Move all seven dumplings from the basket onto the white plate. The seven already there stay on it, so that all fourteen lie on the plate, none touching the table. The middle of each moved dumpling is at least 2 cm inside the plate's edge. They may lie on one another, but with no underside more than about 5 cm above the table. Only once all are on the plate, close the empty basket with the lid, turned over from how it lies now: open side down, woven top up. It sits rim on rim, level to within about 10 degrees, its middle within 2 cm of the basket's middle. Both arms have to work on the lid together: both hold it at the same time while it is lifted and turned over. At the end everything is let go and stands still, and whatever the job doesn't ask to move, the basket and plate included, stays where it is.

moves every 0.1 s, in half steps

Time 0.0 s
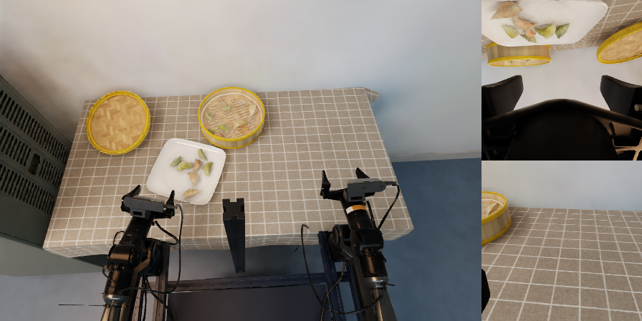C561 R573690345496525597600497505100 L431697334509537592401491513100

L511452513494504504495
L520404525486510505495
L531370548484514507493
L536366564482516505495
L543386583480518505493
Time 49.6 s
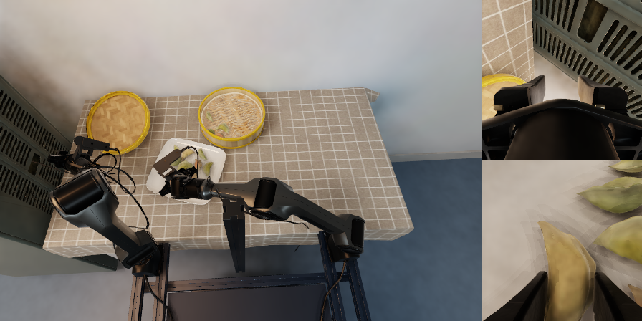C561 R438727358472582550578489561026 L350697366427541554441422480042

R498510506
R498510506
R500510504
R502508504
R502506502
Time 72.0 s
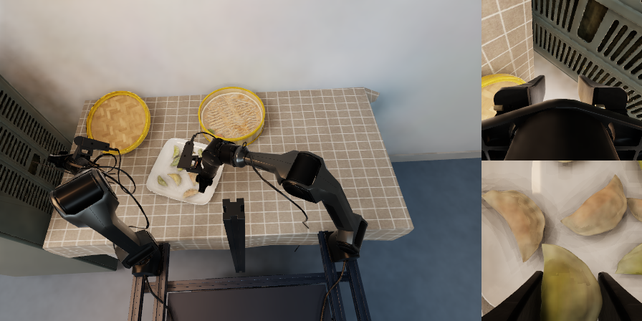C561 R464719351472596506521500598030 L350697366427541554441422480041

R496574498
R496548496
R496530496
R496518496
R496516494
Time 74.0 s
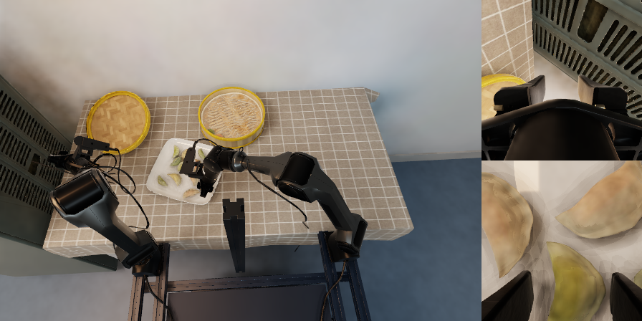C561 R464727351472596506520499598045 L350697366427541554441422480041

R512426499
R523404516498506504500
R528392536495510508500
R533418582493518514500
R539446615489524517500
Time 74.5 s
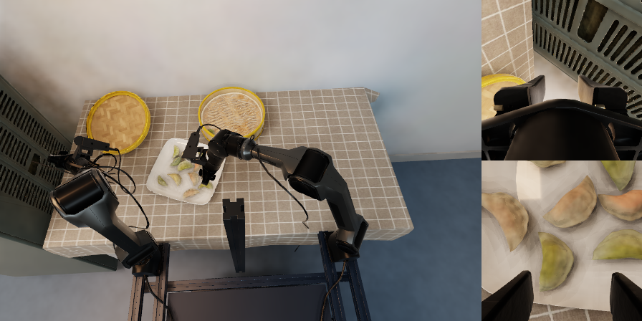C561 R468712358467594506527503596045 L350697366427541554441422480041

R543470633487526519500
R543482635485528519500
R541490633483526519500
R540490631483526521500
R540488629485524521495
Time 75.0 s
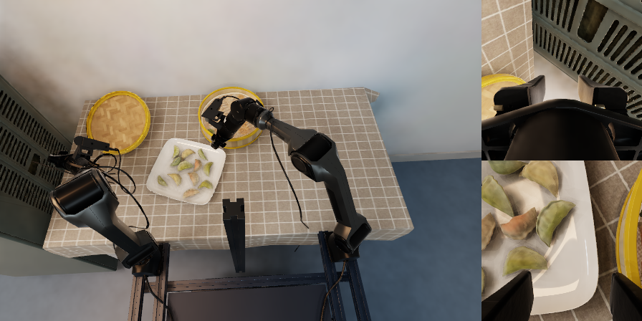C561 R476710388455589505545518587044 L350697366427541554441422480041

R540486629485524521495
R527488584489516513492
R516490537493506508492
R506492504496500502495
R496490494
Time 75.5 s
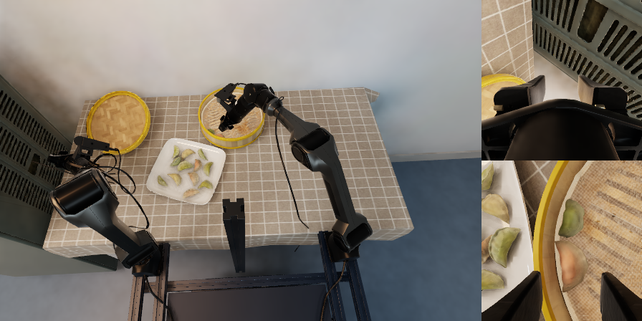C561 R481709402449586506552526581034 L350697366427541554441422480041

R496492494
R498492496
R498494496
R498496498
hold
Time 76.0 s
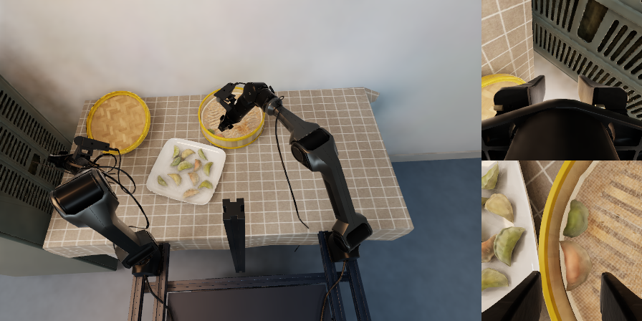C561 R480708401449586505552526582034 L350697366427541554441422480041

hold
hold
hold
R492522503501482514500
R482544507502462528500
R480552507504460526500
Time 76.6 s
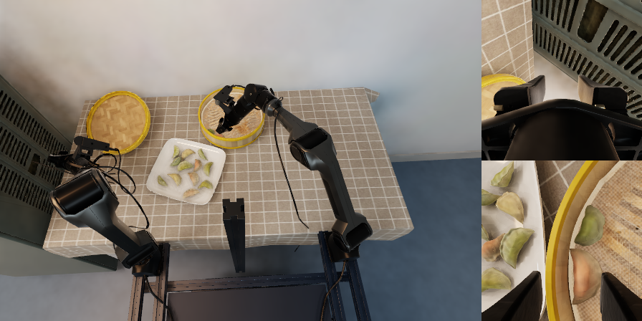C561 R477712401442581498539531587034 L350697366427541554441422480041

R489550509503472518500
R492536505502484506500
R492528501502490498500
R494522502507494490500
R498524504511496485500
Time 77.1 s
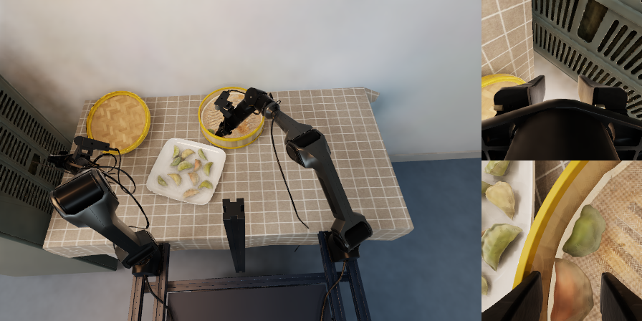C561 R475720402439579493530531590034 L350697366427541554441422480041

R498524504513496481500
R498524506515496479500
R498520502511496485500
R500516500505498490500
R502512498
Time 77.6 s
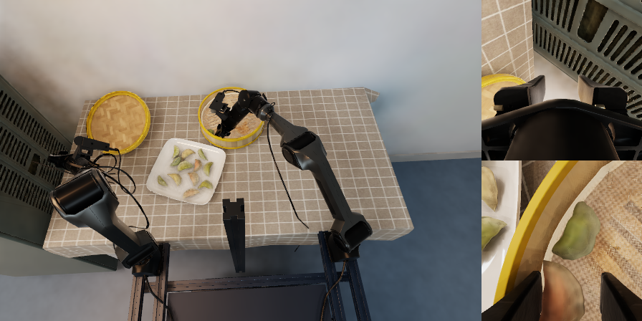C561 R475722403447584497530522593033 L350697366427541554441422480041

R502510498
R504510498
R504510498
R502510498
R502510498
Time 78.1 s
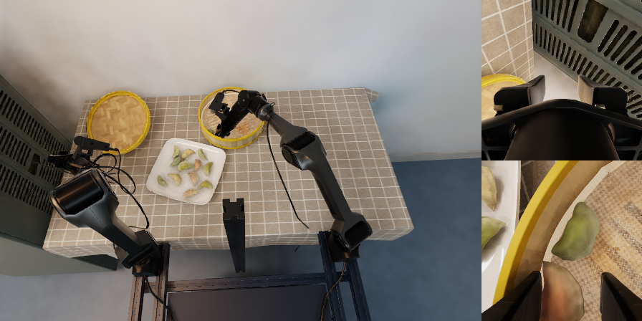C561 R474722403447585498530521593033 L350697366427541554441422480041

R502508498
R502508498
R502508498
R502506498
R502506498
R502506498
R502506498
R502506498
R502504498
R502504498
R502504498
R500504498
R502504498
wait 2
R500504500500500500495
R500504500500500500495
R502502498500500500492
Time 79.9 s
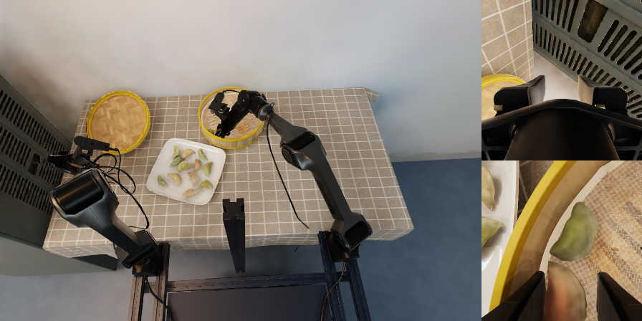C561 R474722403447585498530521593028 L350697366427541554441422480041

R502502498500500500492
R502502498500500500492
R502502502500500500492
R502502502500500500495
R502500502500500500495
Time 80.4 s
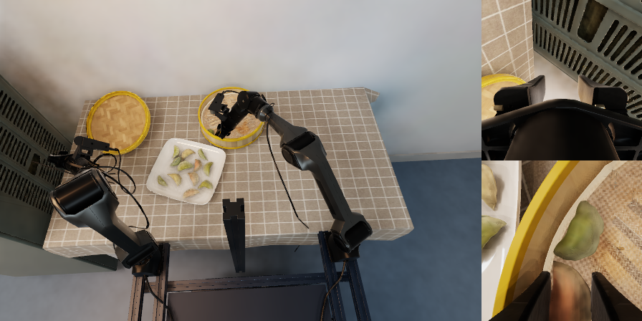C561 R474723402447585498530521593023 L350697366427541554441422480041

R502488502500500500506
R502478502
R502468502
R502458500
R502460502
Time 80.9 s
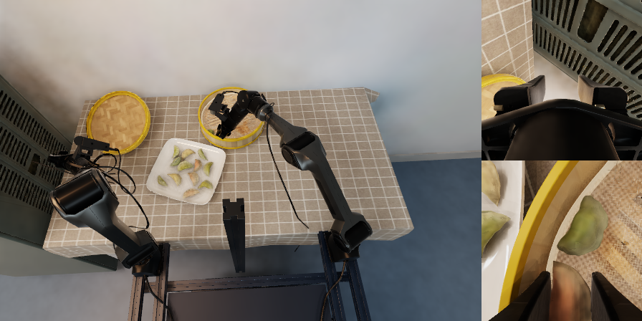C561 R475722401449586496530522593023 L350697366427541554441422480041

R498462506
R495462510506500504500
R495460510506500504500
R495462510506500504500
R495462510506500504500
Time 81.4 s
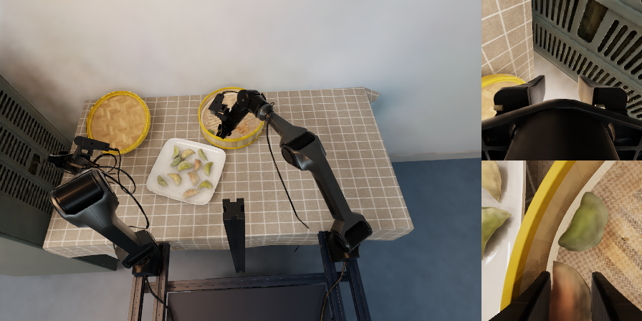C561 R476722401450586495529522593023 L350697366427541554441422480041

R493466510506500506500
R495472510506502504500
R497478508504502504500
R498484506
R498490504
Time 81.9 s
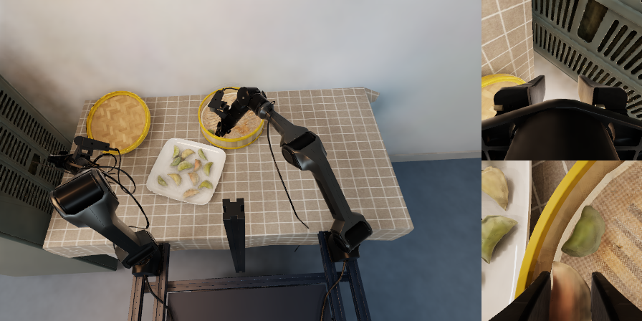C561 R475719402449586496530522593023 L350697366427541554441422480041

R500496502
hold
hold
hold
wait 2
R510476505504500502500
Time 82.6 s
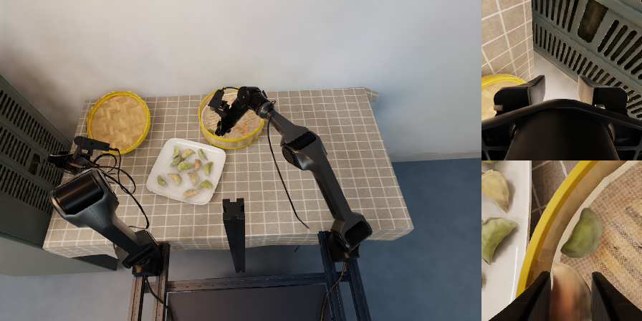C561 R475718402448585497530521593023 L350697366427541554441422480041

R521450509506500504500
R522438497504512500500
R517440483500524496500
R493472453500546494500
R472502434505564492500
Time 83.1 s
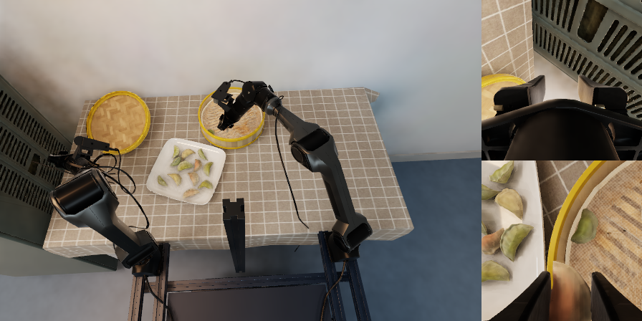C561 R478706399449586507546520587023 L350697366427541554441422480041

R457522419508572495500
R451526417510576497500
R458538431510568497500
R466552444510560499500
R480566469508536499500
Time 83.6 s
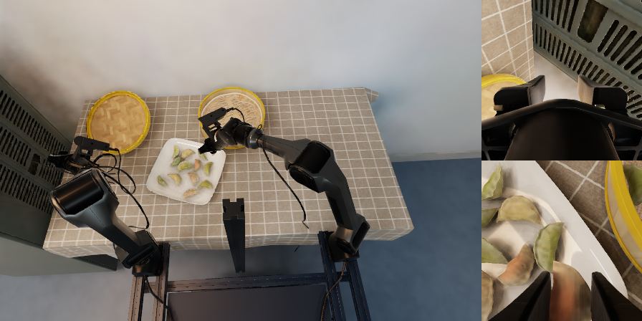C561 R470713381464587533581513557023 L350697366427541554441422480041

R491574491506518500500
R496570504504504500500
R498566504
R498544502
R498526502
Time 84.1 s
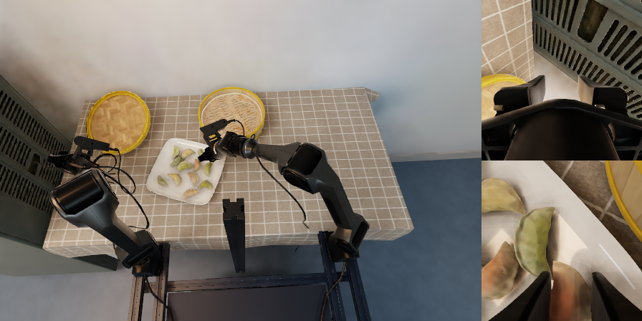C561 R469723381465587535584513552023 L350697366427541554441422480041

R498514502
R498512502
R500512502
R500512502
R500512500
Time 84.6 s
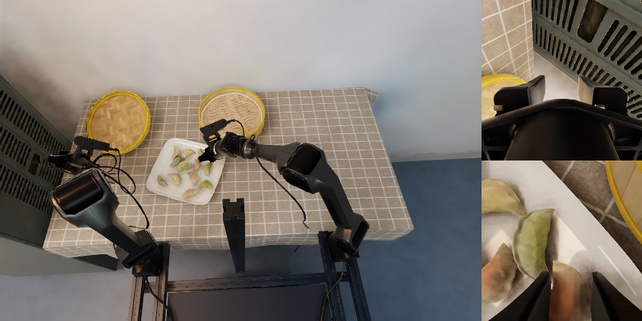C561 R469724381465586536584512553023 L350697366427541554441422480041

R500508498
R500504498
hold
hold
hold
R498500500500500500516
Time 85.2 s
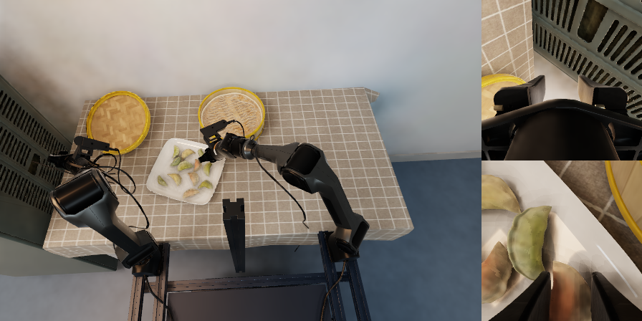C561 R469725381465586536584511553026 L350697366427541554441422480041

R498500500500500500516
R500500500500500500509
hold
hold
hold
R506466494
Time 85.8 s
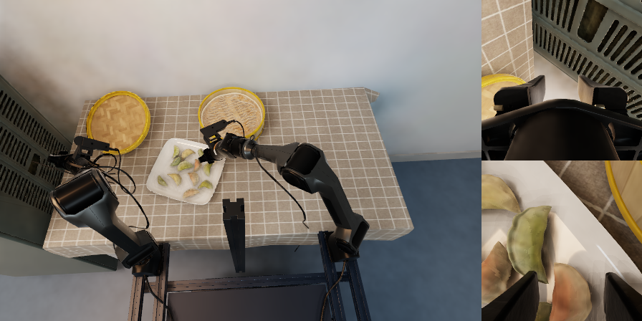C561 R469725381465586536584511553038 L350697366427541554441422480041

R513434487
R518412503498492502500
R523404522496484504500
R516430563490470507500
R512452599487460511500
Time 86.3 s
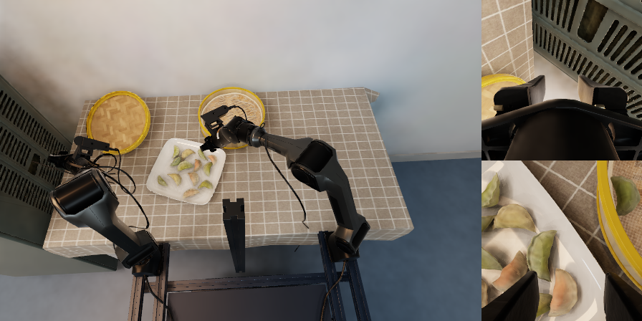C561 R471710387459586531577515561038 L350697366427541554441422480041

R508470617485452515495
R507488615483448515495
R504494566485462509493
R503496520490478503495
R499494492494490502500
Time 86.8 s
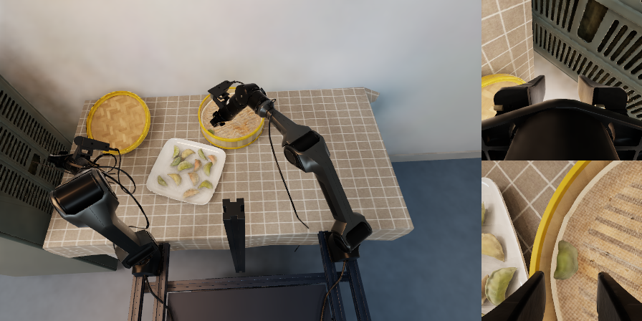C561 R473709407449585514562525575030 L350697366427541554441422480041

R491490485498492502500
R493488490498494504500
R495488490
R495490492
R498494496
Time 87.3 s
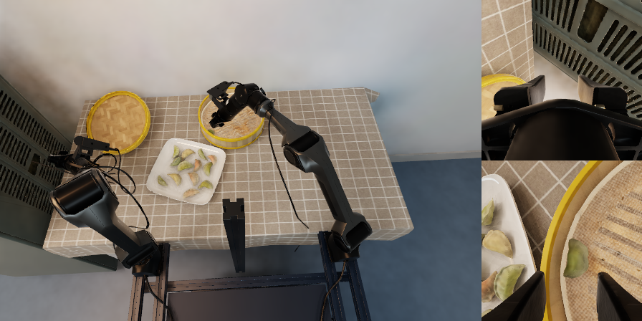C561 R472709405447584511559527576030 L350697366427541554441422480041

R498494500
R500494500
R500496500
hold
hold
R488524507498500502500
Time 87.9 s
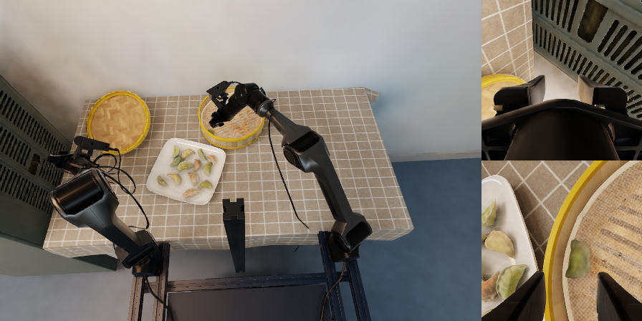C561 R472708405447584511559528576030 L350697366427541554441422480041

R475548516494500506500
R475556514492500505500
R482560505492498501500
R486550499494498498500
R486538501
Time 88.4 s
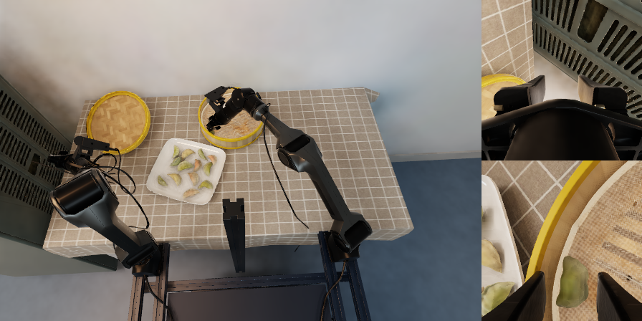C561 R468717407445583508558532575030 L350697366427541554441422480041

R490530503500500494500
R494530504503500490500
R498530504505502488500
R500532502507502486500
R500526502505502490500
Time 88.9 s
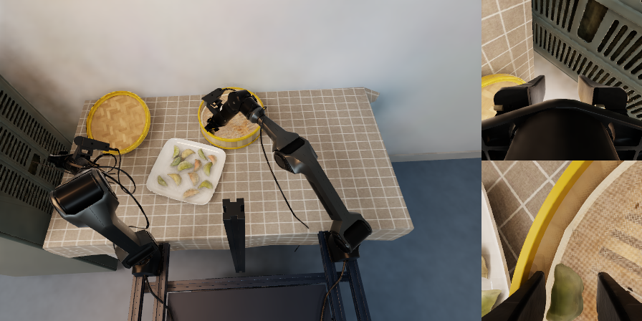C561 R467721408449585510558527577029 L350697366427541554441422480041

R498520502502502494500
R498516504
R498514504
R500510502
R500510500
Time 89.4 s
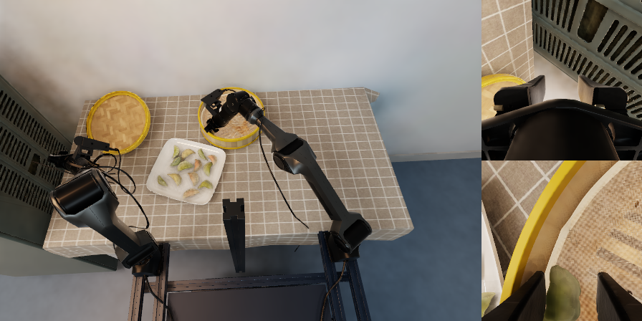C561 R467722408450586510559525577029 L350697366427541554441422480041

R500510500
R500508502
R500506500
R500504502
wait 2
R500504500
R500508500
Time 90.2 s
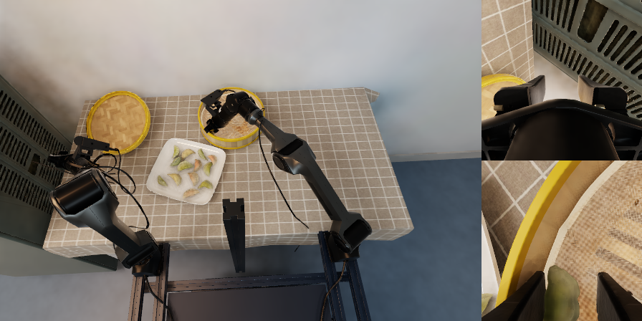C561 R467723408450586511560525576029 L350697366427541554441422480041

R500506500502500500495
R502506500500498498495
R504506500500498498492
R506506500500498498492
R506506500498500498492
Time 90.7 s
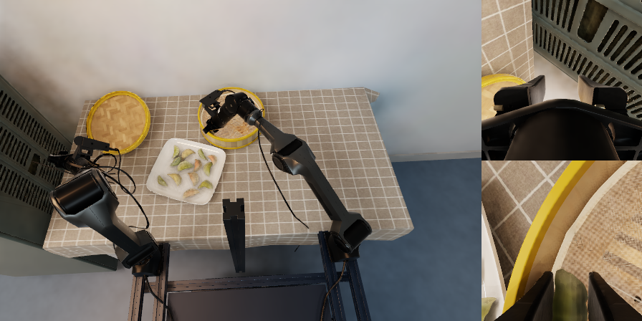C561 R465723408450586511559525577019 L350697366427541554441422480041

R506506500498500498492
R506506500498500498495
R504506500498500498495
R504500500481504517506
R506494500464510536500
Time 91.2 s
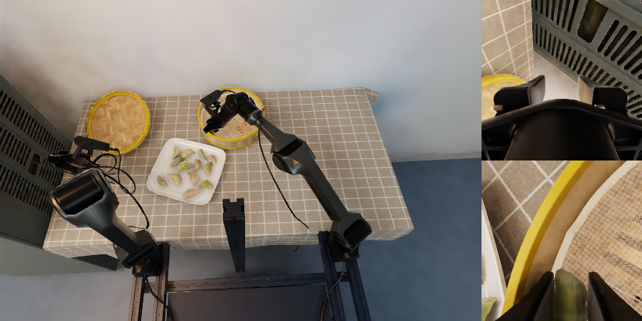C561 R465722408447584509558529576019 L350697366427541554441422480041

R508492503451516549500
R508492503442520554500
R508478503438522556500
R508466501438522556500
R502464496459512539500
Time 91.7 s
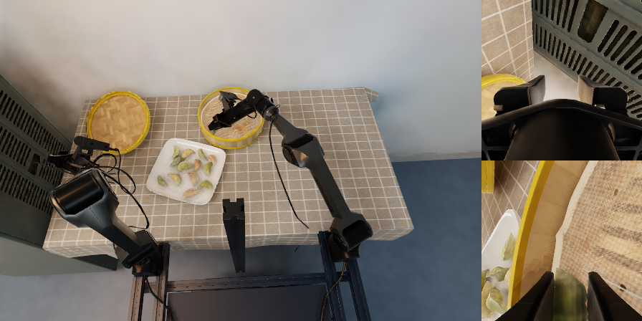C561 R468720409420560492550572548019 L350697366427541554441422480041

R496468494480504523500
R495478492491500509500
R495484492498498506500
R493486490
R493486490
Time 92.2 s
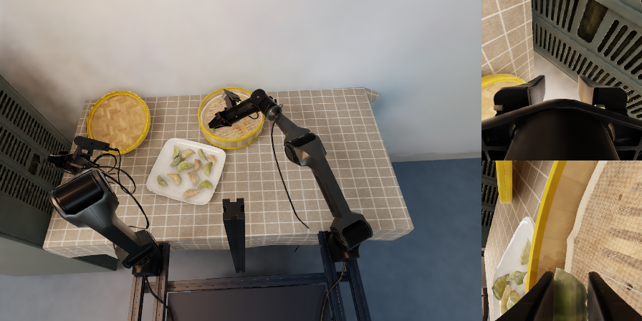C561 R468719409417554491546578543019 L350697366427541554441422480041

R495486492
R496490496
R498490498
R498492500
R498492502
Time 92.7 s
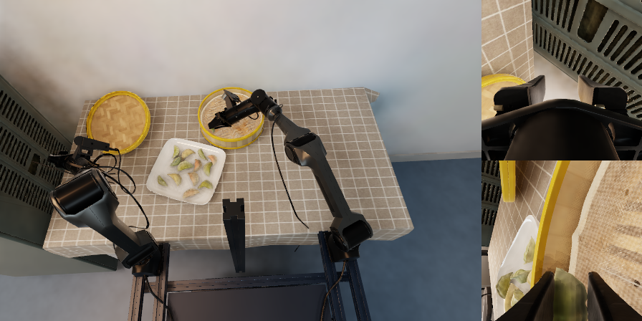C561 R467718409416554490545578543019 L350697366427541554441422480041

R498492502
R498494502
R498494502
R498494502
R498494502
R498494502
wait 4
R504490498504498494500
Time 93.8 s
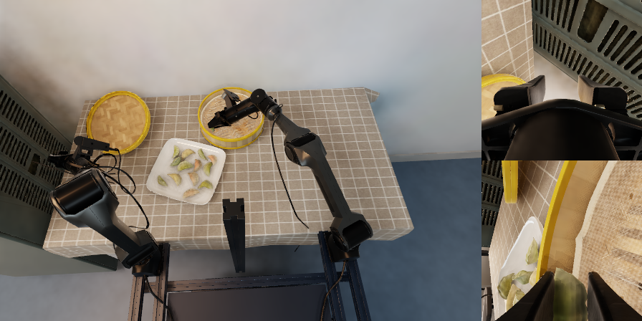C561 R467717409416553490545578543019 L350697366427541554441422480041

R508478499509498489500
R512470499513496485500
R514470499515496483500
R512484499511498489500
R510498499505498492500
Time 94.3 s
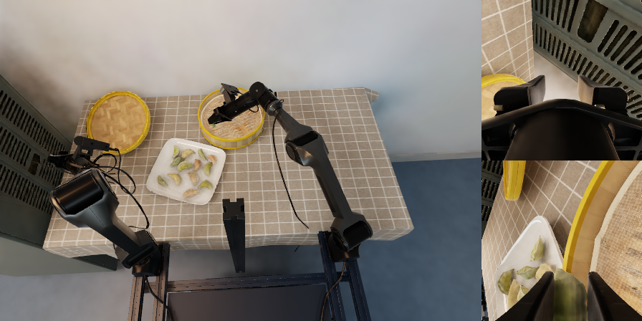C561 R468710409420559493549572550019 L350697366427541554441422480041

R506510500
R506518500
R506516500
R506518500
R504518500
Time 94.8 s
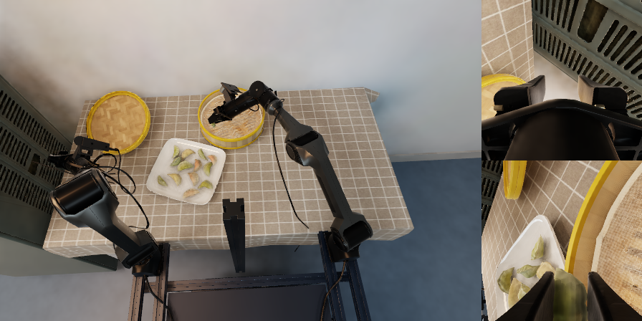C561 R469710409420560493549571550019 L350697366427541554441422480041

R504516500
R502512500
R502506500
hold
hold
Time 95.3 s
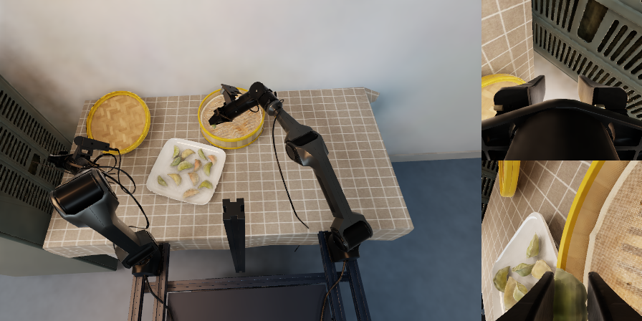C561 R469712409421561492550571550019 L350697366427541554441422480041

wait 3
R512478501519496481500
R524458502539492462500
R502458466541490461500
R475466428536492466500
R443484392528494476500
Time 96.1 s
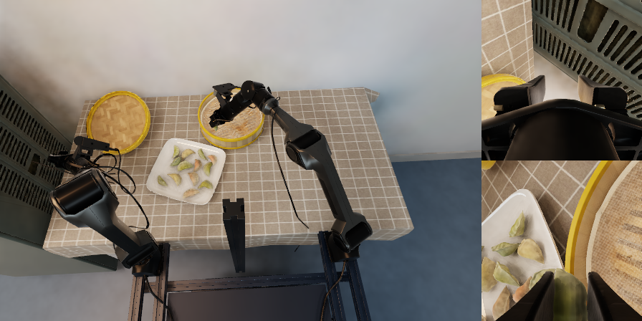C561 R470707401437578500559547566019 L350697366427541554441422480041

R426500377525496482500
R422502373523496485500
R424500375523498485500
R426496377523500487500
R426496377523500487500
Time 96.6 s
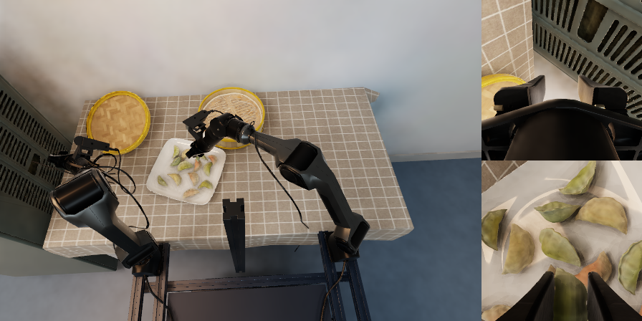C561 R454710371449586508560528575019 L350697366427541554441422480041

R426496377523500487500
R428498379521500487500
R442520408516500493500
R454540437512502497500
R471562476508502499500
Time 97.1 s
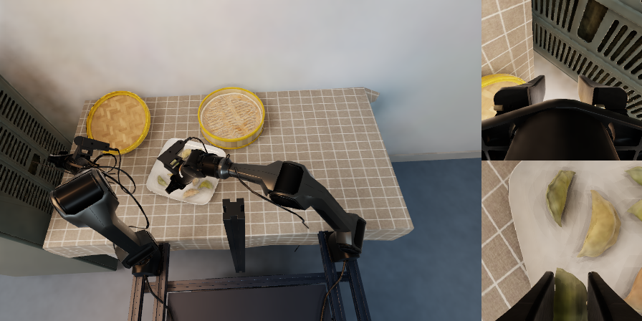C561 R442715348457589517560514579019 L350697366427541554441422480041

R484572501506504502500
R491564509
R491554509
R490528507
R494512506
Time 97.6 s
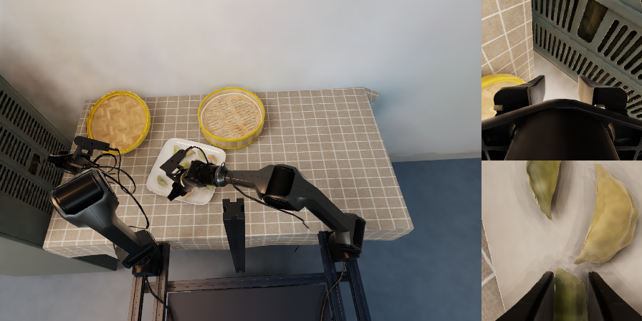C561 R441726348457588519560513579019 L350697366427541554441422480041

R496506506
R496502506
R496502506
R496502504
R498500504
